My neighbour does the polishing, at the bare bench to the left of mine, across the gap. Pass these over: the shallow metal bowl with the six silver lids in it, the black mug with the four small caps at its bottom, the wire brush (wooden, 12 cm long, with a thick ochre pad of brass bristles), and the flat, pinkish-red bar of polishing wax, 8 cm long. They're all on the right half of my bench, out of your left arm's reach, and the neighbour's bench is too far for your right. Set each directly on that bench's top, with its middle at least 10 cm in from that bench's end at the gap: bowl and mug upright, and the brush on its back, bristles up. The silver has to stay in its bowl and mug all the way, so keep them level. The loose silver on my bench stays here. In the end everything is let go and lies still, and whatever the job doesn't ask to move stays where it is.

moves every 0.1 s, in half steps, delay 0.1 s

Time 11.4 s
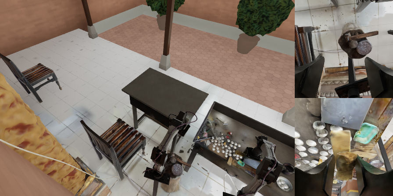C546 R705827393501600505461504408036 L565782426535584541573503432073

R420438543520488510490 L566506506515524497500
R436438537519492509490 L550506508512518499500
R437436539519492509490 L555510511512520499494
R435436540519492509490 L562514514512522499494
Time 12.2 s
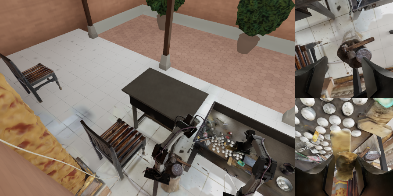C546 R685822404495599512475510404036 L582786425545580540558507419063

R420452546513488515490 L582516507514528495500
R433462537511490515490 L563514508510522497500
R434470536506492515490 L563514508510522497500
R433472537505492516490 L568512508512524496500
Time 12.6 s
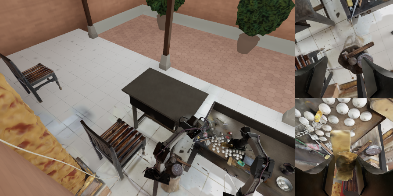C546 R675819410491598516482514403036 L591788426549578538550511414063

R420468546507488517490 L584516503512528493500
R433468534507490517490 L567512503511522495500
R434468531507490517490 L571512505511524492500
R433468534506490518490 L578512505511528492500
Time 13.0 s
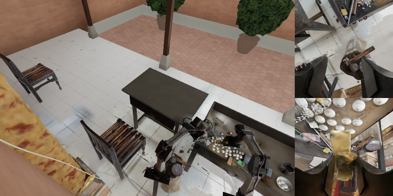C546 R666818416486598517488515402036 L599791426553576536541514410063

R428466540507488517490 L586516502511532492500
R418468540507484520490 L595522498510536490500
R423468534504486519490 L596512499512536489500
R435468530503488518490 L592504500512534486500
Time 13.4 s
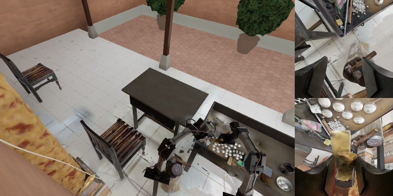C546 R656817422481597518496518402036 L609796426557575532530517406063

R454472519502494516490 L572494500511526487500
R461472511502494516490 L564488503509524486500
R464474509501494514490 L561482502511524485500
R465472513503494515490 L562486504509524486500
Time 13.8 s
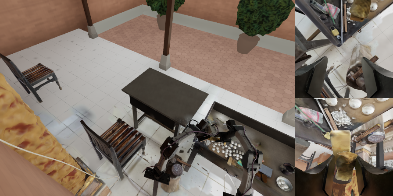C546 R650816425477596518500518402036 L616799426561574528521520404063

R464474512502494513490 L559490499508522487500
R469474508502494513490 L554488500506520488500
R471474508502494513490 L550486498506518488500
R476474505502496513490 L546484499506516488500
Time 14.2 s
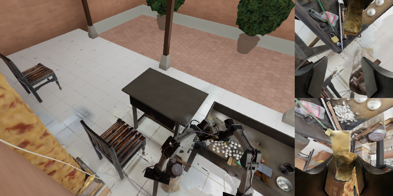C546 R647816427475595517502519402036 L621801427564572526514521403063

R476474505502494513490 L545486497506516488500
R475474506502494513490 L543488498506518488500
R475474506504494512490 L543488498506516488500
R477476502503494510490 L538488497505514489500
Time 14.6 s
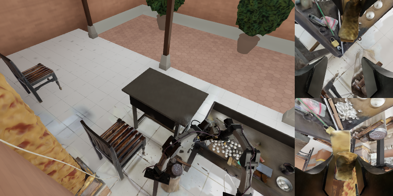C546 R646816428474595517503519402036 L623801427566571525512523403063

R481476501503494510490 L535486497503512490500
R484476502503496510490 L529486496503512490500
R486476501503496510490 L529486496503510490500
R486476501503496510490 L529484496503510490500
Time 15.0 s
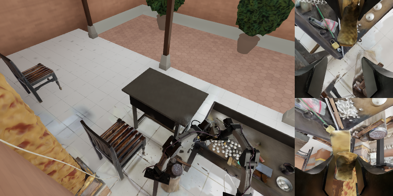C546 R644815429473595517503519402036 L624802427567570524510523403063

R488480501501496509490 L526486496501508492500
R492486499502498506490 L525488497502508493500
R496496498 L516490498502506496500
L509494499
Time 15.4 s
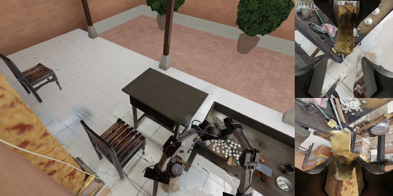C546 R643812429469593518503520402036 L627800427570568522508524403063

L503496500
hold
hold
hold
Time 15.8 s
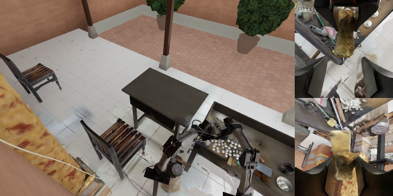C546 R643812429468593518504520402036 L628800427571567522507524403063

hold
hold
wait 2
L497502500
R501496502
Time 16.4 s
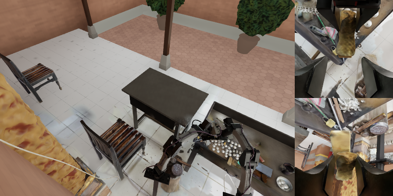C546 R643813428469593517504519402036 L628799427571567522507524403063

R501496502
R501496502 L497502500
R501496502 L497502500
R501496502
R501496502
R501496502
R502494503
R502494503 L497502500
R501494502 L505506504500498497500
R501494502 L515508507502498493500
R501494502 L520524507501498494500
R501494502 L522536506500498497500
R501496502 L520544503
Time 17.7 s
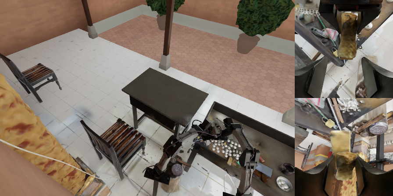C546 R643813428469593517504519402036 L629800427572566522507525403063

R501496502 L518542504497498500500
R501496502 L518532507497498500500
R501496502 L517524510
R501496502 L519518509
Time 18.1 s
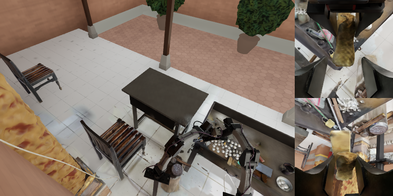C546 R643813428469593517504519402036 L631806427570568520505523403063

R501496502 L518504507
R501496502 L520498507501498494500
R501496502 L523498511501498494500
R501496502 L523498511501498494500
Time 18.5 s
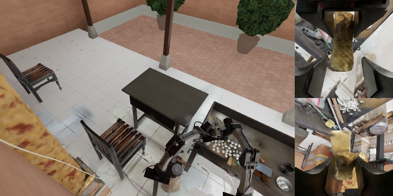C546 R643814428469594517504519402036 L633809428569569519504523403063

R501496502 L515500507
R501496502 L511496505501496494500
R501496502 L510492503501496494500
R500496500 L508492504501496494500
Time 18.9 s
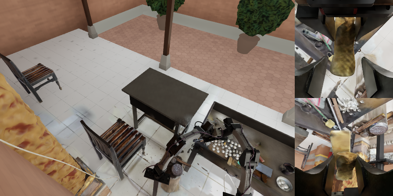C546 R643813428469594517504519402036 L634809428569570519504523403063

R498496501 L509492506501496494500
L508494507501496494500
L506494505
L502498503
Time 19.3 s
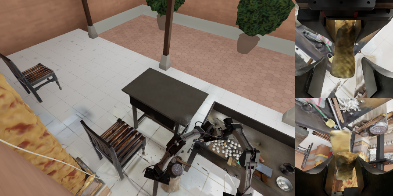C546 R643813428469593517504519402036 L634809428570569520505523403063

hold
hold
L497502500
L496504501
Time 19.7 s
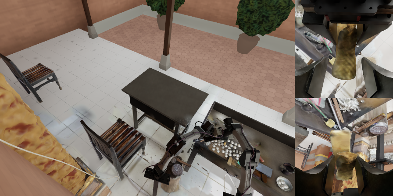C546 R643813428469593517504519402036 L635808428571567520506523403063

L496504501
L497504500
L497504500
L497504500
L497504500
L497504500
L497502500
L497502500
L497504500
L497504500
L497502500
L497502500
L497502500
L497504500501500502460
L497502500501500502460
L497502500501500502460
L499500498500500500464
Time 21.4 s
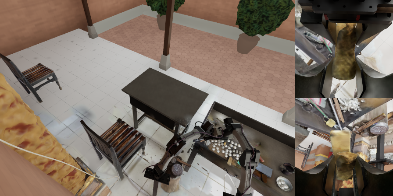C546 R643813428469593517504519402036 L635808428571567520506523403036

L499502498500500500464
L499502498500500500464
hold
hold
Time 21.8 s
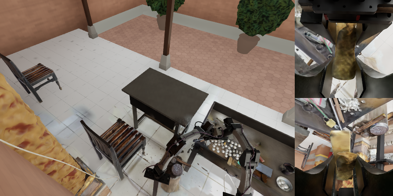C546 R643813428469593518504520402036 L635808428571567520506523403036

R500500500498500501527
R500500500498498501527
R500500500498498501524
R499508496 L502490499
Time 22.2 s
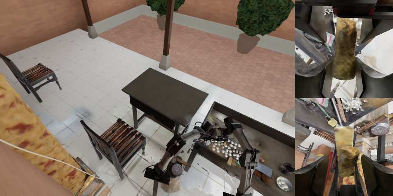C546 R643811429469593519504522402062 L634810428570568521507523403036

R499514491494500502500 L503488500
R499514491493500500500 L503486500
R499514491493500500500 L503488500
R500510490494500502500 L504488499
R503504490 L503488500
R507490490 L503488500
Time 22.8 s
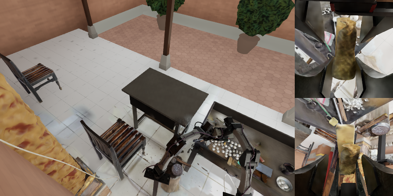C546 R643811429469593519504522402062 L634810428570569521507523403036

R511476487 L503488500
R523462483496504498500 L498482507500498497490
R534456482496510498500 L489476513499494496490
R551468478495516496500 L469470532500488493490
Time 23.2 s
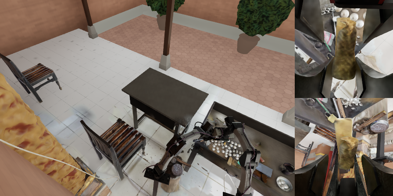C546 R643808428469593518503520402062 L634810428570569521507522403036

R561474475495520496500 L449462552500480490490
R558474477499520496500 L443460557499476488490
R557476473499522496500 L435470560497476490490
R557482473498524494500 L437484559496478491490
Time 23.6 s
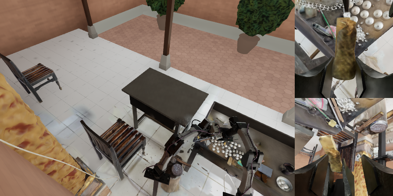C546 R651806426470594517497517402062 L628806435570567527515523404036

R559490476498524494500 L436496562495478489490
R548492485500520493500 L455496543495484489490
R551494485500520493500 L457492544498484487490
R557496486501522492500 L461484548500486483490
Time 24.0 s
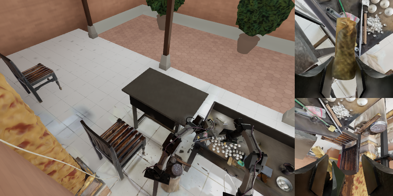C546 R657806422471594517489514402062 L617807445566567534526521406036

R567496483501526492500 L452482560501484482490
R556492491504522492500 L465480550503486483490
R557492493504522492494 L462482553503486483490
R558496492504522492494 L461484551501486482490
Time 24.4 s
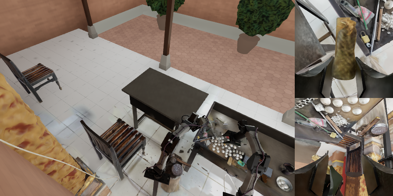C546 R665807419474595517480512403061 L609807453564566539535520409036

R568500485501524492500 L454486559501484482490
R557496490504520492500 L462484550503486483490
R557496490505520489500 L463486552503486483490
R559498489503522490500 L462490553503488483490
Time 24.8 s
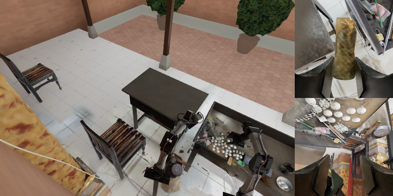C546 R672808417476595517472510404057 L601806461563564545544519412036

R568500485503524490500 L453496561503486483490
R557498490503522490500 L462498550501488484490
R558500487503522490500 L462506553501488484490
R558500487503522490500 L464512556499488486490
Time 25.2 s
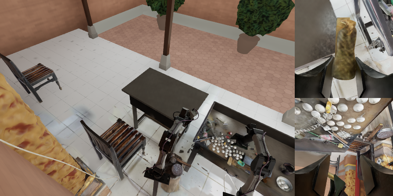C546 R679810415478596518464509407057 L593805469562560551551518416036

R567502483501524492500 L457518566499486486490
R558498487503520490500 L467522554499488488490
R558500487503520490500 L466524562499488488490
R558502485500522490500 L467520566501488487490
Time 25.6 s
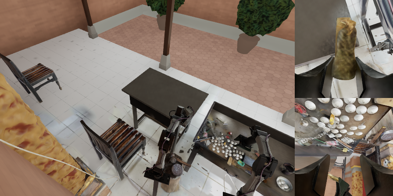C546 R687811413480596518457508410057 L585805476559558555558516420036

R569504482500524490500 L458518578501486484490
R557502486500520490500 L467512566502488486490
R557504486500520490500 L465510568504488485490
R558506485500522490500 L466510569504488485490
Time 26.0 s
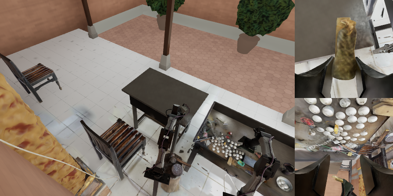C546 R694813411482597519450508414057 L577808484556557560565514425036

R569510479499526491500 L460512581505486484490
R557508483500522490500 L467514566503488488490
R558508485500520490500 L462516567503488488490
R558510485499520491500 L462516570504486485490
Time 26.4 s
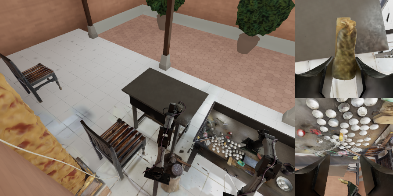C546 R701815408485597519443507418057 L571809493553555564570513430036

R569512482499524491500 L453516581505484484490
R557512483499522491500 L464518566505488486490
R557518483496522491500 L460518567503488488490
R559524482494522492500 L459518570505488486490
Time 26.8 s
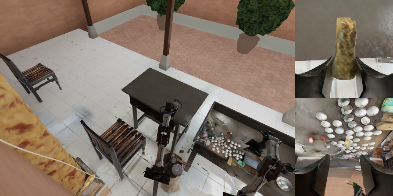C546 R709815406488597520436508423057 L563810501550553569576511436036

R570526481494526492500 L453518581507486485490
R581532475492528493500 L444526583504484485490
R584540476491530494500 L438530585504482485490
R576544479489526495500 L447528576505484486490
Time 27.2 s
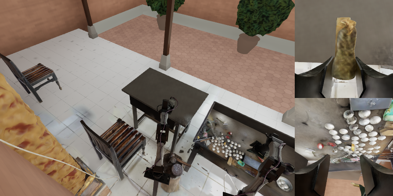C546 R717816404491597521429508430057 L556812511546550573581509443036

R582546480491528494500 L450530574505484486490
R589542479491530494500 L449530577505484486490
R578532485494526492500 L458526565506486488490
R585532485494528492500 L454532563505484489490
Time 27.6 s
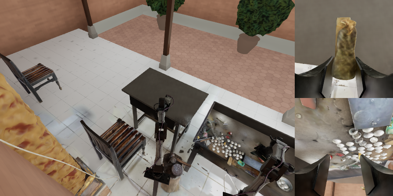C546 R726822400492598518421505438057 L548814521542547578586507450036

R588536485493530490500 L452536563505484489490
R578530488494526492500 L461530556506486491490
R580536484492528493500 L458538551503484490490
R575536484492528493500 L458538548501484492490
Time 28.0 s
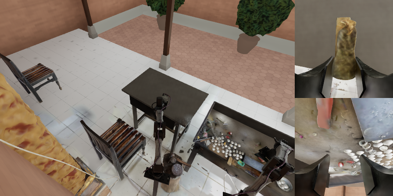C546 R736826397494598516415504447057 L543816528539545580589504454036

R577536486491528491500 L459534552504484492490
R559528489494522492500 L464534536502486493490
R553526491494520492500 L465542530501486494490
R548526492494520492500 L468542531501488494490
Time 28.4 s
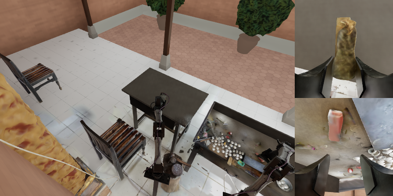C546 R743830395496599515411503456057 L539817533537542583591503458036

R548530492494520492500 L470544534501488494490
R547530490492520493500 L468542531501488494490
R545528490494518495500 L470540527501488494490
R543524491495516494500 L471536524502488496490
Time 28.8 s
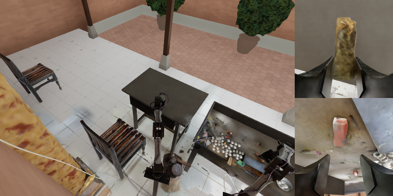C546 R746832395497599514408503461057 L538819536535542584592502460036

R541524492495516494500 L472536526502488496490
R539524492494516492500 L473538527502488496490
R535524494494514492500 L473538527502488496490
R532520494495512494500 L474536522502488496490
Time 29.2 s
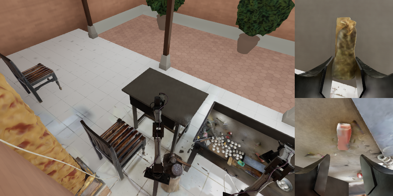C546 R748834394498599513407503465057 L537821537534541585593501463036

R529518492494510495500 L476534518502490496490
R527518493494510495500 L477530517502492496490
R525516494494508495500 L477528517503492498490
R524514492494508495500 L477528517503492498490
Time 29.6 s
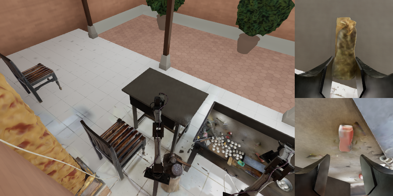C546 R749834395499599513406504466057 L537821538533541585593500464036

R520512493496506495500 L479528515503494498490
R515508494498504497500 L481528514502494499490
R509502499 L487520509
L495504506
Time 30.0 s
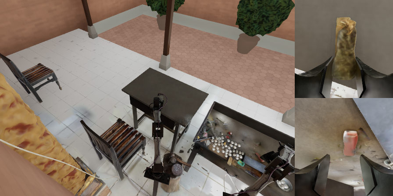C546 R752836393501599511405505469057 L534826539531541586594500466036

L504486505
L505480504
L506484501
L504490499
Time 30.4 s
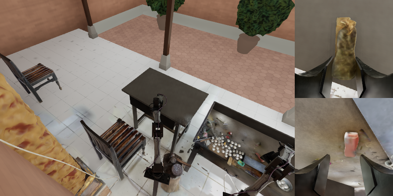C546 R752836393502599511405505469057 L533826540530541586595500467036

L502492499
L502494499
L500494497
L502494499
L499494498
L500494497
L499494498
L502494499
L500494497
L500494497
L499494498
L499494498
R495508496498498501500 L500498500
R491516494495496504500 L500502503504500499490
R490530493494494505500 L501510502
R487538492490494507500 L501518502
R487534489492494506500 L501512502
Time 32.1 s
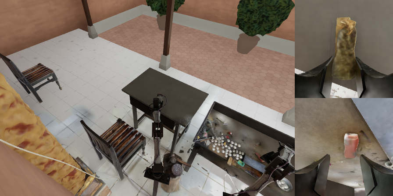C546 R752838393500600510405503469057 L533828540530540587595500467036

R490530490494494505500 L501504504
R490522490494494505500 L501506504
R490520490495494504500 L500510503
R491522491495496504500 L500514500500500500490
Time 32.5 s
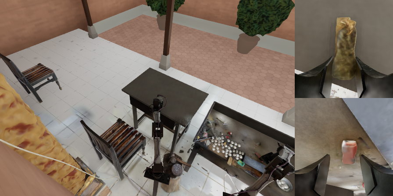C546 R751842393498600507405500468057 L533830540530540587595500467036

R491518491495496504500 L500518500
R491516491495496504500 L500522500
R491516491495496504500 L500526500
R492512493496496501500 L500528497497500500490
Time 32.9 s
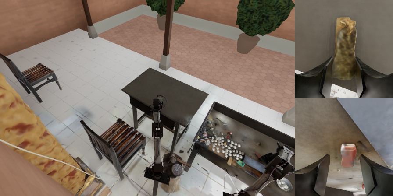C546 R751843393497600507405499468057 L533830540530539587595501467036

R492508493 L500526497
R492506493 L499526498
R492506493 L499526498
R492506493 L502524499
R492506493 L502524499
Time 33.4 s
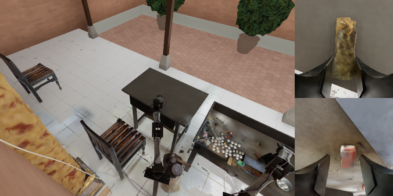C546 R751844392497600506405499468057 L533830540530539587595501467036

R494506495 L502526499
R495502496 L499524498
L499524498
L499522498
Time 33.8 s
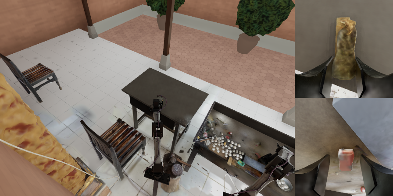C546 R750845391496600505406498467056 L533831540530539587595501467036

L502520499
L502520499
L500520497
L499518498
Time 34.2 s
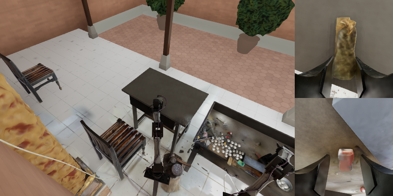C546 R750845391496600505406498467056 L533831540530539587595501467036

L499516498
L500510500
hold
L500496500
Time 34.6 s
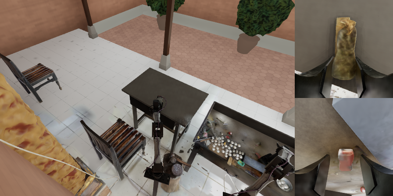C546 R750845391496600505406498467056 L533834540530540587595500467036

L500494500
L500494500
L501494502
L500494500
L500494500
L500494500
L500494500
L500494500
L500498500
L500502500
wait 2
R500498500501500502460 L500502500500500500526
R500498500501500502460 L500502500500500500526
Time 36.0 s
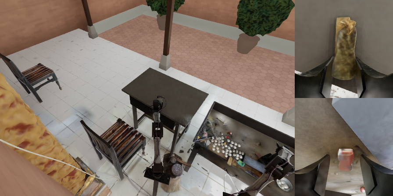C546 R750845391496600505406498467048 L533834540530540587595500468037

R500498500501500502460 L500502500500500500524
R500498500501500502475
R500498500500500500475
R500498500500500500475 L500504500
